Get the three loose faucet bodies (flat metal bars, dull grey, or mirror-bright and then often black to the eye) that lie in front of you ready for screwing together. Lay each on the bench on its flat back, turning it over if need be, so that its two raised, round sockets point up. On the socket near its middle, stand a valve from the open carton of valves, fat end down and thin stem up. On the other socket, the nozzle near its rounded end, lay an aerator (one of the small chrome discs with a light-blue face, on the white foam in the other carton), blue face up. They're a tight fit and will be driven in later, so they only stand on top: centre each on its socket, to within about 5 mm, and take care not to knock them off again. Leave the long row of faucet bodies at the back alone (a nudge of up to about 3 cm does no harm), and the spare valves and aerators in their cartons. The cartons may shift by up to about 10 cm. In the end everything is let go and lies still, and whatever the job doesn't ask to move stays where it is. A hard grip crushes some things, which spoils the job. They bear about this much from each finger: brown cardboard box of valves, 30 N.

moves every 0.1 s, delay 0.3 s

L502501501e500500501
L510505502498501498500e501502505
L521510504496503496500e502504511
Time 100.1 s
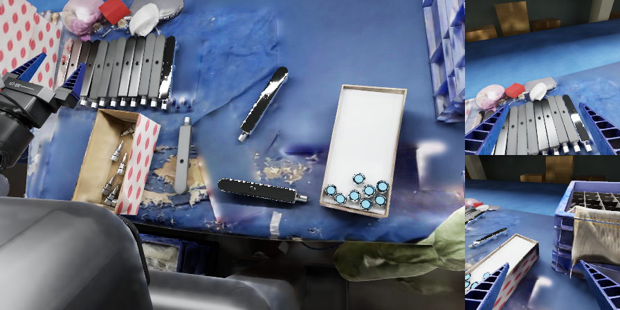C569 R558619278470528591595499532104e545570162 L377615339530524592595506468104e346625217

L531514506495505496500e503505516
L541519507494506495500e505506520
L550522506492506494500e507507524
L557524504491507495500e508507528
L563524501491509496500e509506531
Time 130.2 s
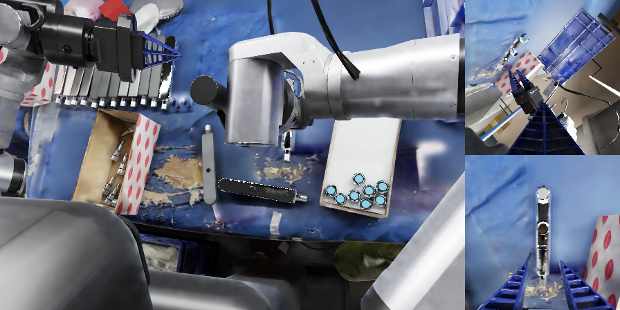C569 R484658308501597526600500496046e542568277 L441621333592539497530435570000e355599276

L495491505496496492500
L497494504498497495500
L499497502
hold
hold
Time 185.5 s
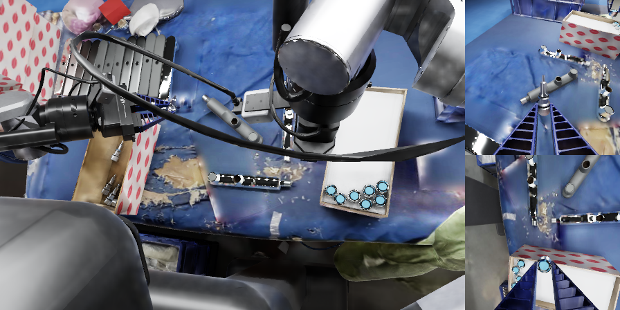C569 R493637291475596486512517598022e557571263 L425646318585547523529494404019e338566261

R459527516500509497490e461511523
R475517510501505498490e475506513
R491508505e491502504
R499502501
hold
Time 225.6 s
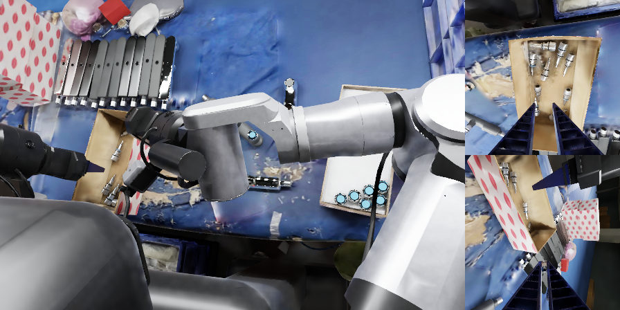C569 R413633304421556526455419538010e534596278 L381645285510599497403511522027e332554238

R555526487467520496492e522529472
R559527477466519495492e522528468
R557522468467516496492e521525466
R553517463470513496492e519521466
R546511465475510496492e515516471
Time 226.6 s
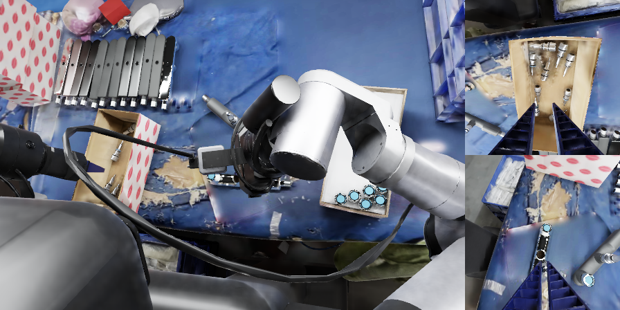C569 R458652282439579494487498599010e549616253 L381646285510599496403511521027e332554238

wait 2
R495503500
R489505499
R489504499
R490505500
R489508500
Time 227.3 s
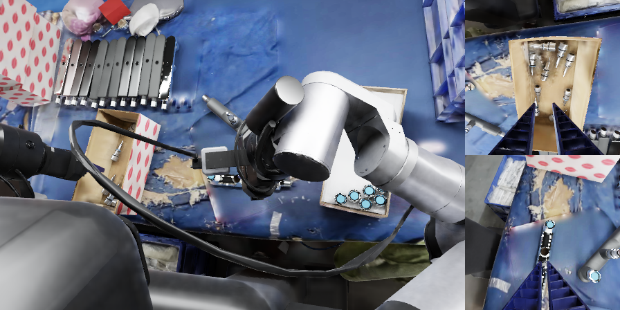C569 R459653281439579493489500599010e549617252 L381646285510599496403511521027e332554238

R488508499
R493506500
R497504500
R499502500
hold
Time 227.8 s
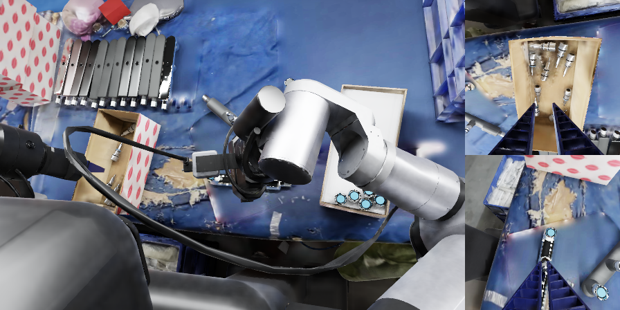C569 R454656280439579493488500599010e546620254 L381646285510599496403511521027e332554238

hold
hold
R499501500500500500520
R499500500500500500520
R500500500500500500516
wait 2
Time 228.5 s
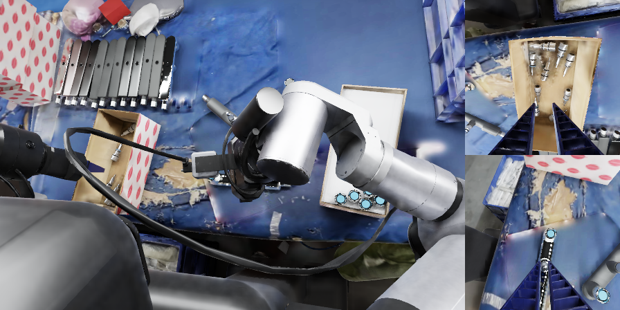C569 R453657280439579493488500599019e545620254 L381646285510599496403511521027e332554238

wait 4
R502495500
R505490501
R508479502
R510471503
R508460503
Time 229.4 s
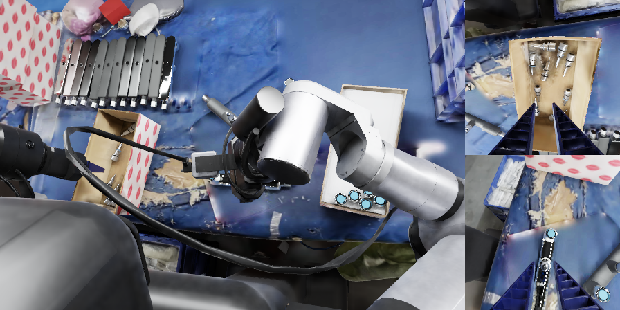C569 R454656280439579493488500599029e546619254 L381646285510599496403511521027e332554238

R507454503
R504457503e506469519
R502463503e506468517
R501474502
R500482502
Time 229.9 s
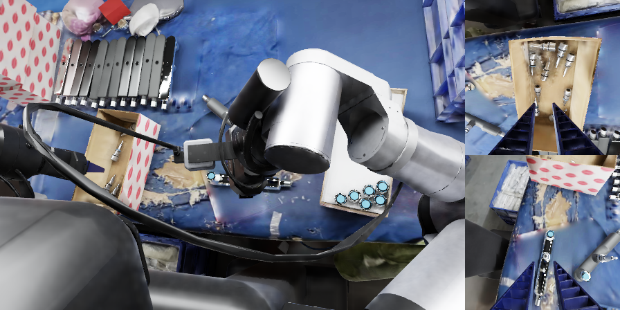C569 R458638280439579492489501599029e548611260 L381646285510599496403511521027e332554238

R500491501
R500497502e503493501
Re504495499
hold
hold
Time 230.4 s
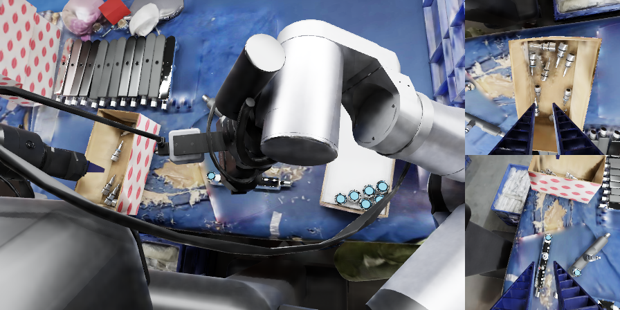C569 R458628281439579493488500599029e549602265 L381646285510599496403511521027e332554238

hold
R504502500e503498498
R516508500500500496500e512491493
R533517500499501491500e521482488
R548522499498501487500e528474481
R559524497497502485500e531467475
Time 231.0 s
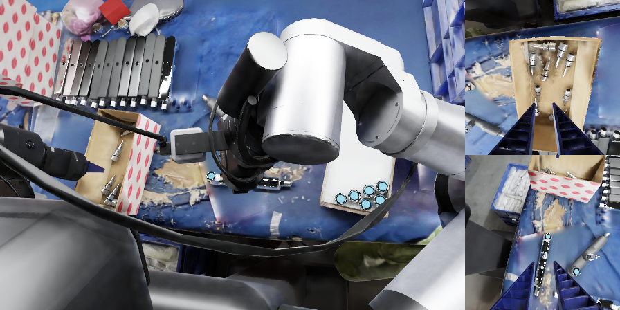C569 R459629281440580493488500599029e551600264 L381646285510599496403511521027e332554238

R566523494496503484500e531461470
R570520489495504484500e528458466
R568515486495504485500e523458464
R562509483494505487500e516460466
R553505483495505489500e511464470
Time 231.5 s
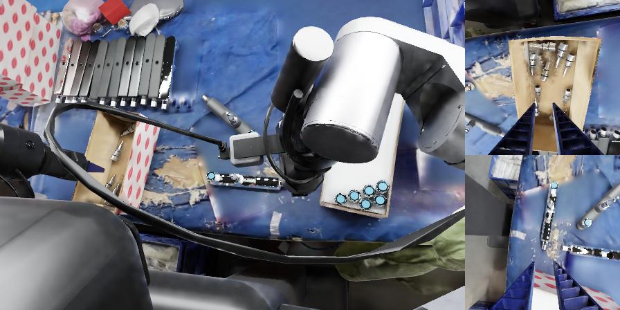C569 R487639279461591490492507599029e565584252 L381646285510599496403511521027e332554238

R540502486496504492500e506472476
R523501490497503495500e502483486
R509501496e501494495
hold
hold
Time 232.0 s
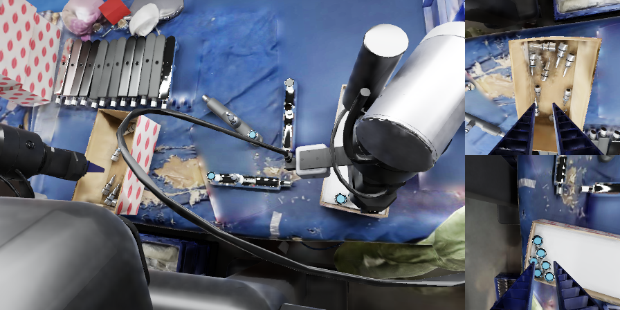C569 R514642271478596484501516599029e571567238 L381646285510599496403511521027e332554238

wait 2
R500503499 L500506500
R499505499 L501512499
R499505499 L501512498
R499505498 L501512499
R499506498 L501514500
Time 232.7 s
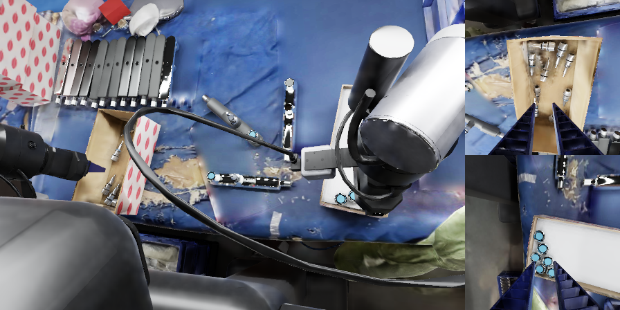C569 R515643271479596484502517599029e571566237 L381647285510599497403510522027e332554239

R499507498 L502515499500500499500
R498507498 L502514498
R498507498 L501514498
R498507498 L501514498
R499505498 L501511499
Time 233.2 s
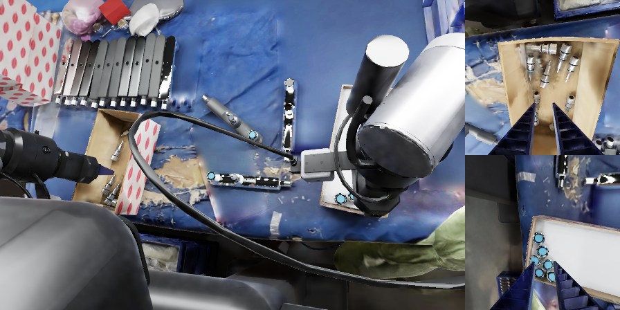C569 R515645270479596484502517599029e571567237 L381654285510599497403511522027e332556241

R499505498 L501511499
R499506499 L501513500501500499500
R498507498 L501515499
R498506498 L501515499
R498506498 L501514500
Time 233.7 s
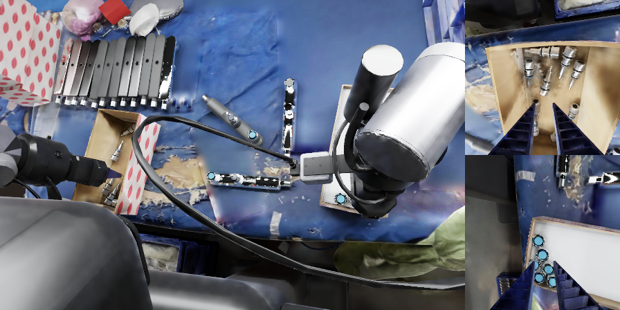C569 R514648270479596484502517599029e572568237 L382661284511599497403511522027e332558244

R499505499 L500510500
R499505498 L500511500
R498506498 L501513500
R498506498 L501512499
R499504499 L501508500
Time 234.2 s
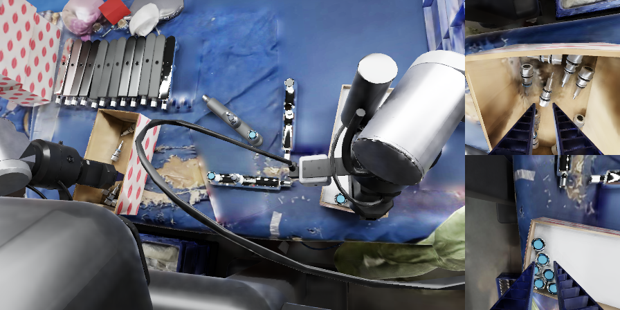C569 R514651270479596484502517599029e572570238 L382667283511599497403512522027e332561246

R499503499 L500507501
R499502499 L500504501
hold
R499501499500499500472 L500500501500499499473
R500501499500500500472 L500500501500500499473
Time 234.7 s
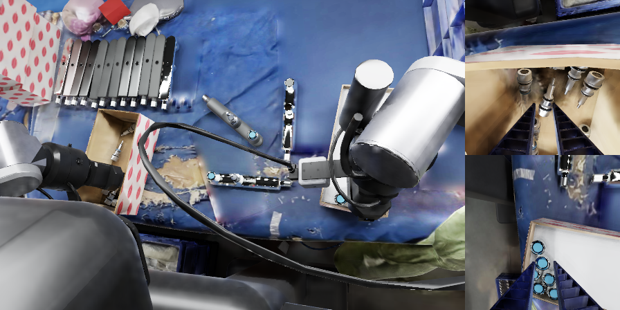C569 R513653269479596484502517599029e572571238 L383672283511599497403512522027e332563249

R500500500500500500479 L499500501500500500481
R500500500500500500480 L499500501500499500481
R500500500500500500480 L499499501500500500481
hold
R500497500 L499494501
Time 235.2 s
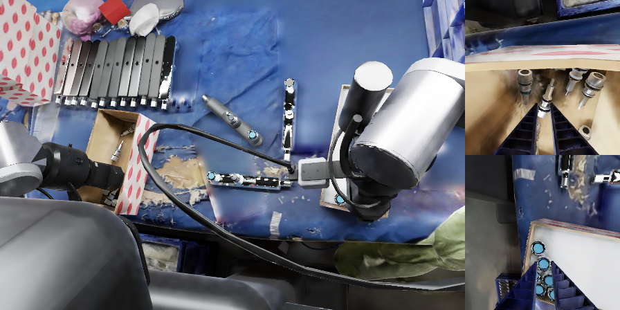C569 R513653269479596484502517599022e572571238 L383672283512599497403513522020e332563249

R500494500 L499489501
R500487501 L499479502
R500483501 L498471501
R498477507 L498461503
R497474511 L497455503
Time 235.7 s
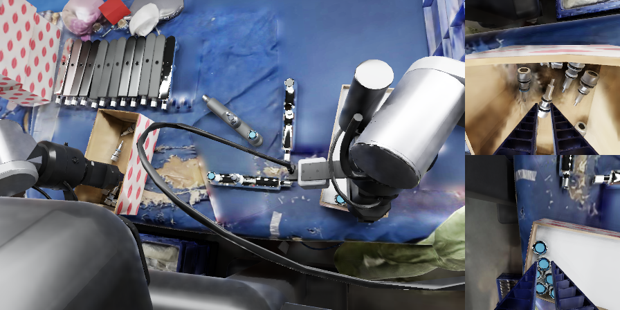C569 R513651269479596483502517598022e571570238 L382669283512599496403512521020e332562247

R493476519 L498459504
R491479522 L498466503
R492485518 L499475502
R495490513 L500483503
R498495506 L500491502
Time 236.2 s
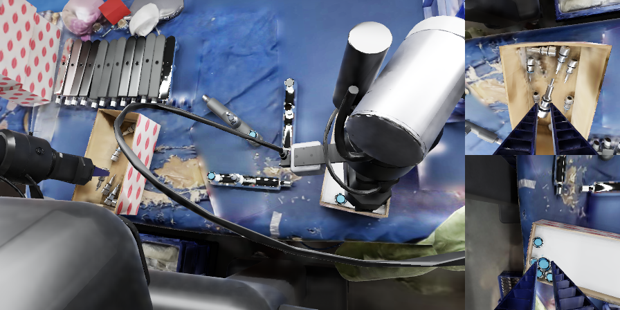C569 R511641273479596483502518598022e570569241 L380650283512599496403512521020e331555238

R499498502 L501496502
L501499501
hold
hold
hold
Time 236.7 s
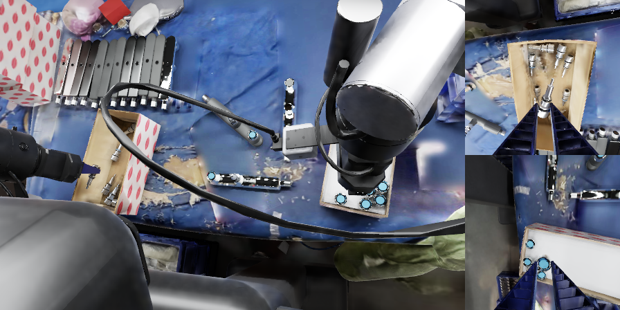C569 R510637277479596484502517599022e569571246 L379645284512599497403512522020e331553236

L502499502500498499490e500500502
L506499507499494498490e500502507
L511499514497488496490e501505515
L517498521495482493490e502508522
L523497526492477491490e504510527
L529495531490474489490e505514532
L535494534488471487490e507518534
L541492536485468485490e509520534
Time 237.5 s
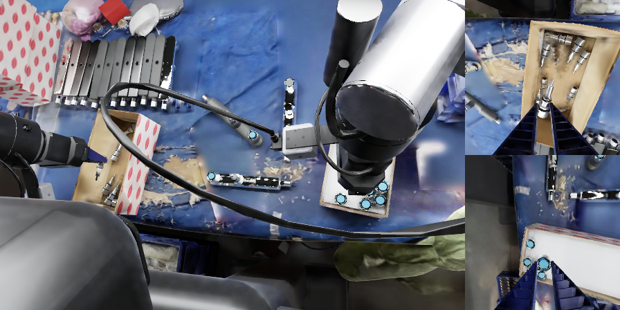C569 R510637277479596484502517599022e569571246 L386644290521598494402521500020e332556243

L546490537482468483490e512523535
L548487537480468482490e514525533
L548485536478468482490e515527530
L546484534476470482490e517527528
L543484532476473482490e518527525
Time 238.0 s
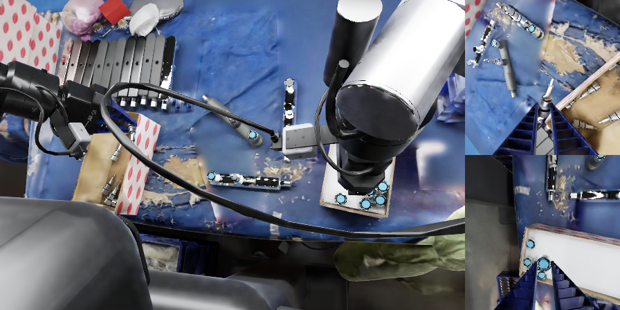C569 R510637277479596484502517599022e569571246 L408639307551585488427535441020e338565260

L537485529477477483490e517525521
L531485526478480485490e516523517
L524488522481484488490e514519513
L517491516485489490490e511514509
L509495509491494494490e506508505
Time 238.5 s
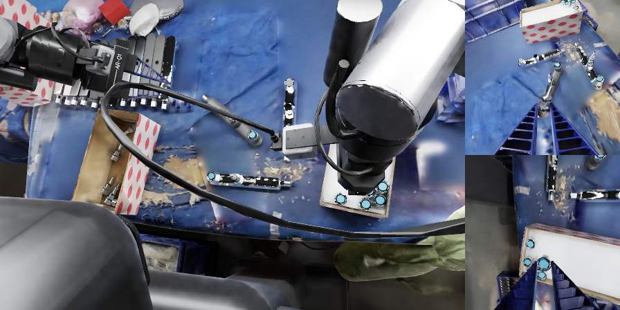C569 R510637277479596484502517599022e569571246 L431630323580559488475514404020e346578273

L502499504497497498490e502503501
hold
hold
hold
hold
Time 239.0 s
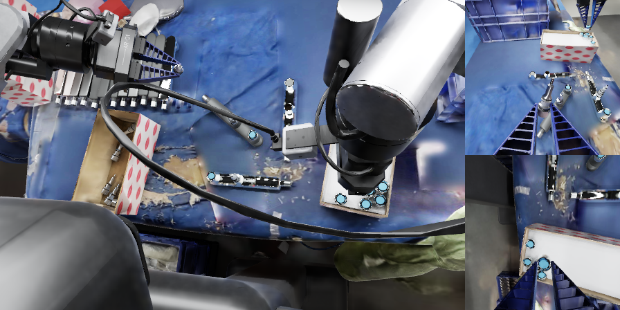C569 R510637277479596484502517599022e569571246 L437627329588547490489499401020e350584276

R498500505500502501490e499502502
R494502519501508502490e496507509
R487505536502516502490e492513518
R482508550502522503490e486518526
R478510559501527504490e481521531
R476514563500530503490e475521534
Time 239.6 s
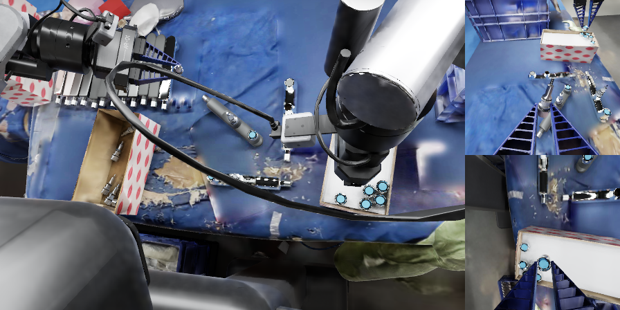C569 R508638283476596487511516598022e567573249 L437627329588547490490499401020e350584276

R474517563499531502490e470521535
R474520559498531501490e466519534
R476521553497530500490e464516531
R478521544497527499490e465512527
R482519534497522498490e468509521
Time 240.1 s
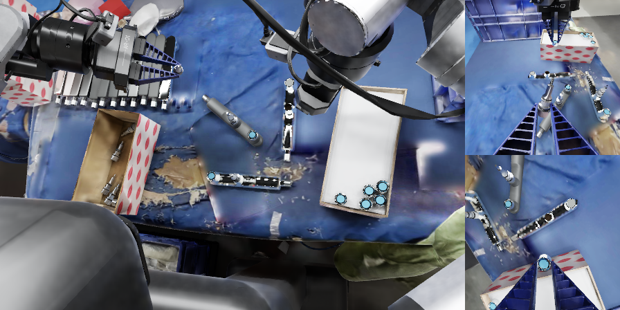C569 R497644314470595503558516580022e556583265 L437627329588547490490499401020e350584276

R486515524498516497490e474506515
R492509514499510498490e484503509
R497504505500503499490e494502503
R500502501
hold
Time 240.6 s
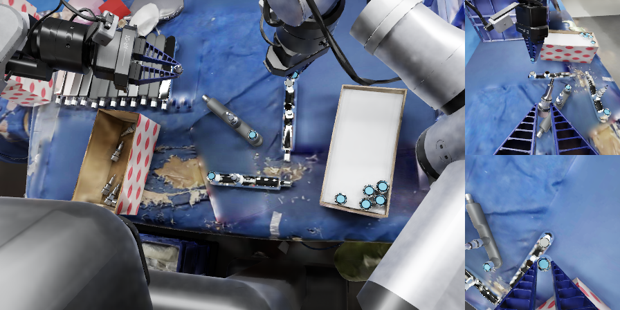C569 R488653332475596510585517549022e541588276 L437627329588547490490499401020e350584276

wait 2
R498506500
R496511501
R496515501
R497516501
R497516501
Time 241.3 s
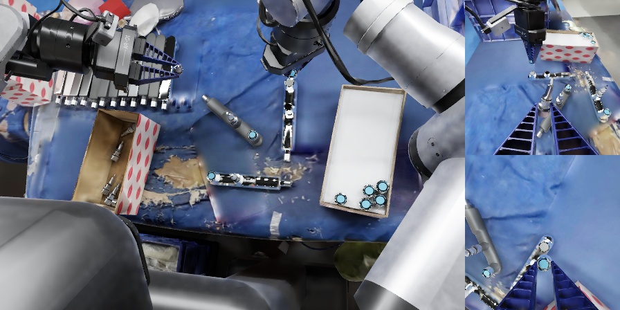C569 R487654333476596511586516548022e539589277 L437627329588547490490499401020e350584276

R498511500
R498511500
R498513501
R499511500
R500506500
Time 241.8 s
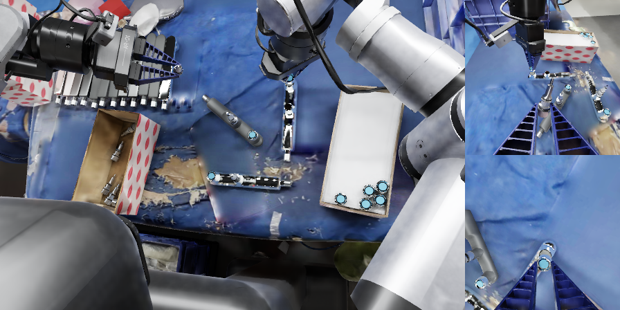C569 R485661334476596511586516548022e537592277 L437627329588547490490499401020e350584276

R500503500
R500503499
R501502499500500500514
R501501500500500500513
R501501500500500500510
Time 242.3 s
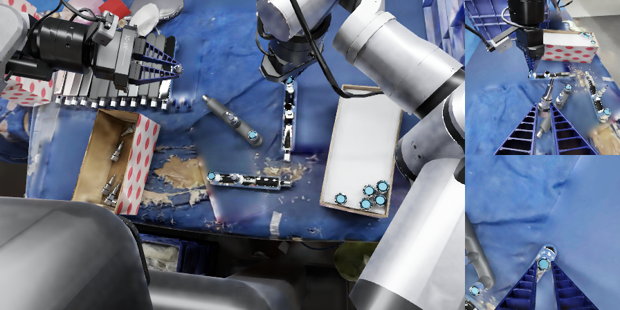C569 R485664334476596511586517548022e536593278 L437627329588547490490499401020e350584276

hold
R502495499
R503488499
R500479498502499502500
R496472498504498503500
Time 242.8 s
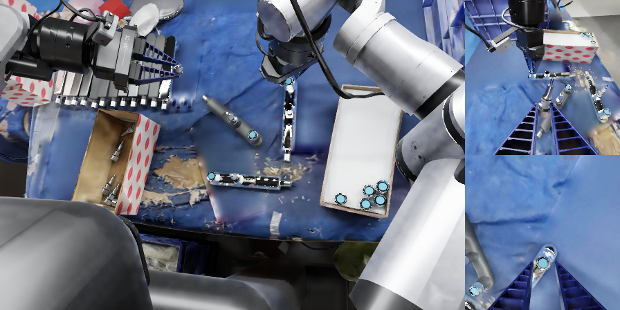C569 R485664334476596511586517548033e537593277 L437627329588547490490499401020e350584276

R491471497507495505500
R486471496509493507500
R482476494511492508500
R478479494513491509500
R477481493514490509500
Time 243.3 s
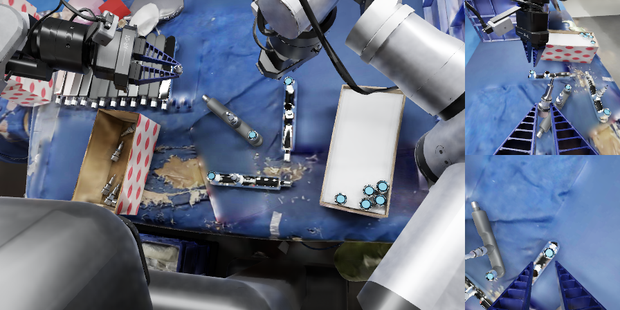C569 R483652333470594516583517553033e542590275 L437627329588547490490499401020e350584276

R477481493514490509500
R477481493513490510500
R477481493513491510500
R478481493513491509500
R477481492513490509500
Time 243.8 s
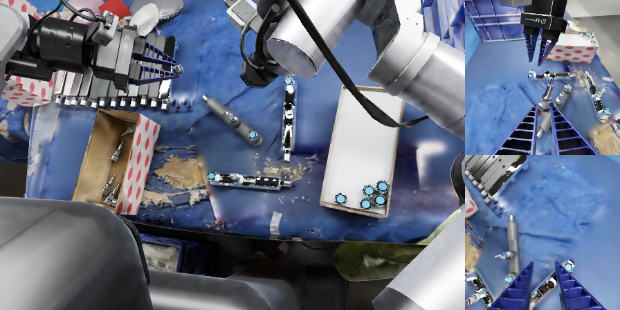C569 R472641331452582531570514570033e551591268 L437627329588547490490499401020e350584276

R478480494514491510496
R478481494514491510500
R478481493513491509500
R478481493513491509500
R478480493513491510500
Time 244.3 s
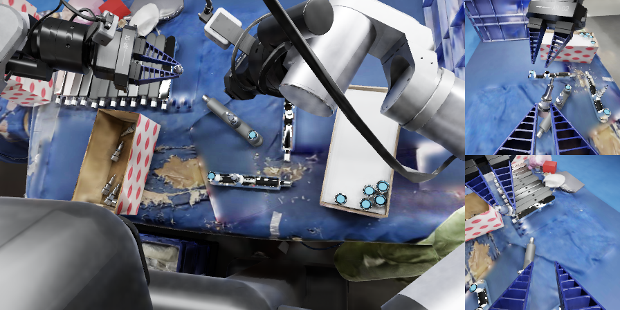C569 R460631328433563540555505583031e556595262 L437627329588547490490499401020e350584276

R478481493513491510500
R480483493511492508500
R483486494509493507500
R488489496506495506500
R493494498503497504500
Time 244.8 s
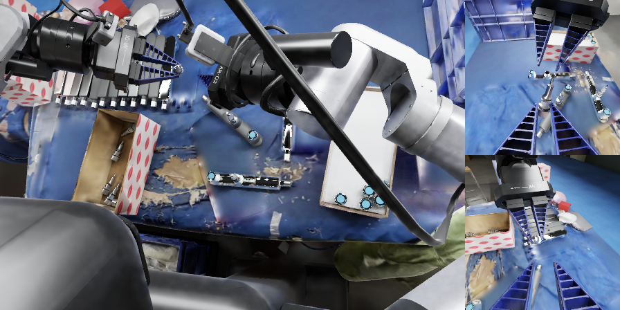C569 R449621325418540541541491591030e557601257 L437627329588547490490499401020e350584276

R497497500
hold
hold
hold
hold
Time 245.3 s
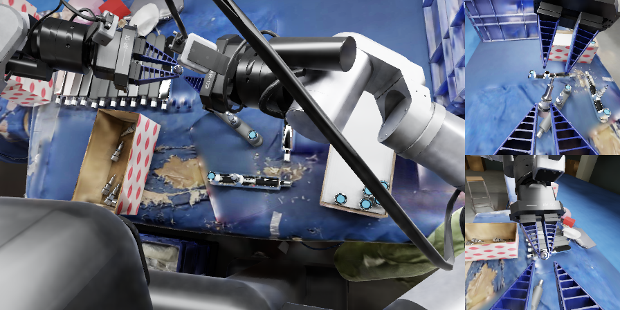C569 R444618324413532538535486593030e556604257 L437627329588547490490499401020e350584276

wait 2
R497501501
R495503502501500501500
R494504503
R495505502501500501500
R495504502
R496504502
R496503502
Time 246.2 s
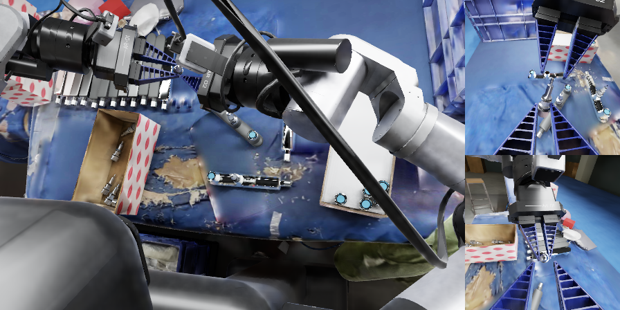C569 R442618325412530538535485592030e554606257 L437627329588547490490499401020e350584276

R496501502
R496501501501500501500
R497501501
R497503501
R497503502
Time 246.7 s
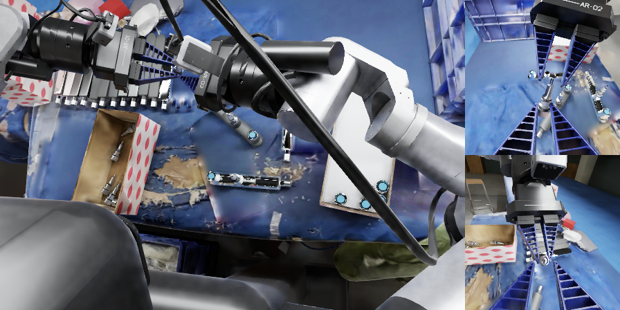C569 R440619326412529538536485592030e553607258 L437627329588547490490499401020e350584276

R497502501
R497501501
R497501501
R498500501
R497500501500499501500
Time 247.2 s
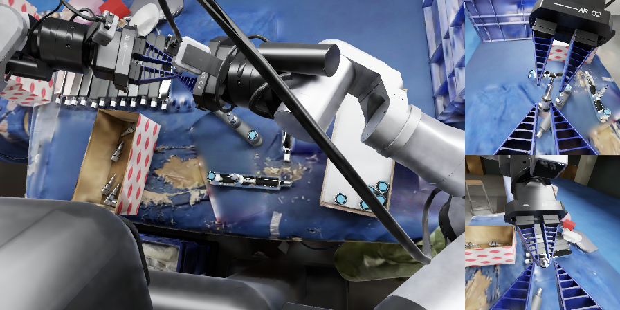C569 R439621327412528539536485592030e551609258 L437627329588547490490499401020e350584276

R497500501
R497501501
R496501501
R497501501501500500471
R499500500501500500471
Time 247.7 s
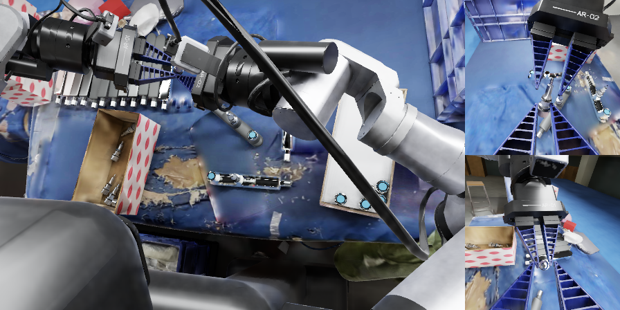C569 R438621327412527538535485592030e550609259 L437627329588547490490499401020e350584276

R500500500500500499484
R500500500500500499491
R500500500500500500491
R500500500500500500491
hold
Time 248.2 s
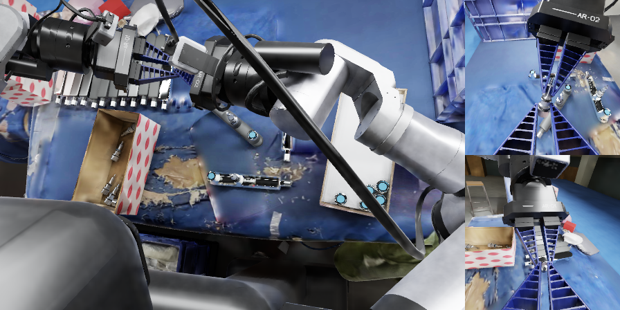C569 R437621328412527538535485592010e550609259 L437627329588547491490499401020e350584276

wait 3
L501500500500500500514
L501500500500500500508
L500500500500500500505
hold
L497497500
L493493501
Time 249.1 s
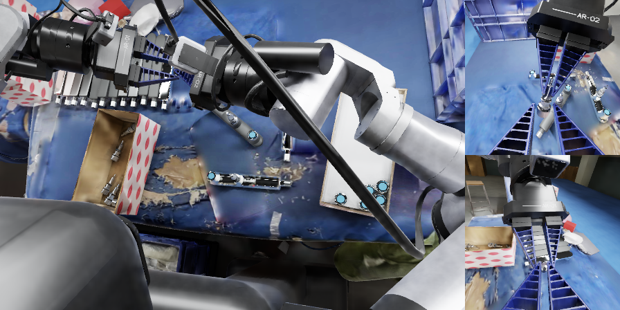C569 R437621328412527538535485592010e550609259 L437627329588547490490499401028e350584276

L490490502
L489489503
L490490503
L491491502
L495494502
